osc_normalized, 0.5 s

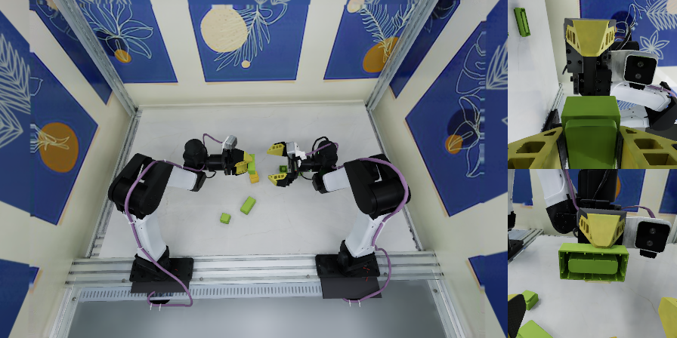R 305 -57 173, 1 100 1, 100 -1 6, 91. L 313 7 175, -3 -100 0, -2 0 100, 31. Camera -113 -5 851, 51 0 -86, -2 -100 -1

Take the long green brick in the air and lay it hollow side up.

[0.014, -0.006, -0.056, -0.027, 0.093, 0.008, -0.98, 0.020, -0.002, -0.028, 0.015, 0.040, 0.015, 0.56]
